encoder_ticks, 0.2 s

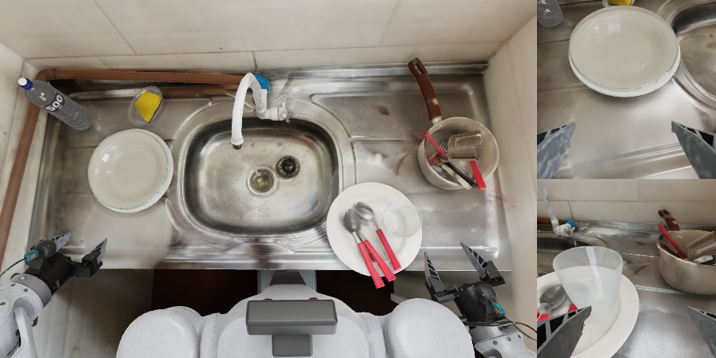R joints -28 81 -33 -140 61 -27 38, 136 -342 131, 89 21 -40, 23 -97 1, 80. L joints 6 64 -3 -128 -58 36 -48, 172 456 137, 61 -11 -79, -19 -98 0, 83. Camera 150 7 880, 21 4 -98, -1 -100 -5
1733,2972,1676,458,2744,1739,2478,80,2119,2771,2019,596,1385,2457,1500,83

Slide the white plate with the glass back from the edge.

1702,3088,1535,424,2618,1661,2509,79,2119,2771,2019,596,1385,2457,1500,83
